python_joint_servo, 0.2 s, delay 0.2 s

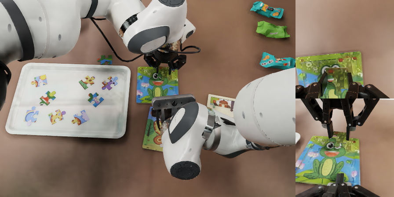R joints 64 33 -3 -124 -104 139 149, 393 -57 19, 78 9 -62, 11 -99 0, 0. L joints -38 54 -18 -73 19 124 -54, 499 -39 49, 2 0 -100, -7 -100 0, 39. Camera 8 -14 861, 42 3 -91, 4 -100 -1
right.servo_j([1.115, 0.567, -0.060, -2.165, -1.817, 2.432, 2.600])
right.gripper.move(0.000)
left.servo_j([-0.657, 0.935, -0.306, -1.268, 0.338, 2.170, -0.949])
left.gripper.move(0.039)

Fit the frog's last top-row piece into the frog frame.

right.servo_j([1.106, 0.603, -0.056, -2.145, -1.813, 2.455, 2.600])
left.servo_j([-0.681, 1.043, -0.298, -1.132, 0.315, 2.128, -1.004])
left.gripper.move(0.000)
